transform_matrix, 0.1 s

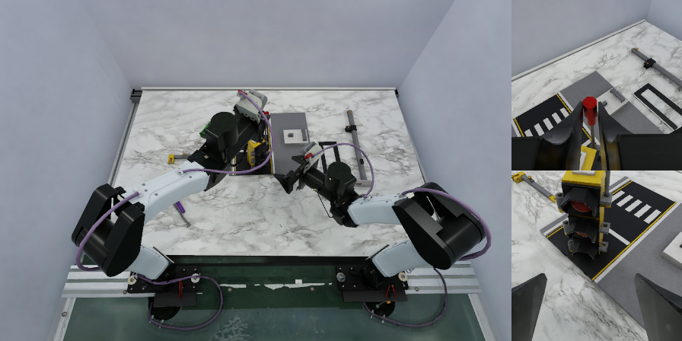R 318 -62 111, 70 71 -13, 71 -70 2, 85. L 398 6 264, 81 -58 -1, -58 -81 0, 13. Camera -108 40 840, 49 -1 -87, -1 -100 0
right matrix: 0.082 0.713 0.696 0.318 0.105 -0.701 0.706 -0.062 0.991 0.015 -0.133 0.111; gripper: 0.085
left matrix: 0.012 -0.582 0.813 0.398 -0.008 -0.813 -0.582 0.006 1.000 0.001 -0.014 0.264; gripper: 0.013

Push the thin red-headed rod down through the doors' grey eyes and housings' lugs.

right gripper: 0.086
left matrix: 0.017 -0.582 0.813 0.398 -0.002 -0.813 -0.582 0.007 1.000 0.008 -0.015 0.260; gripper: 0.000
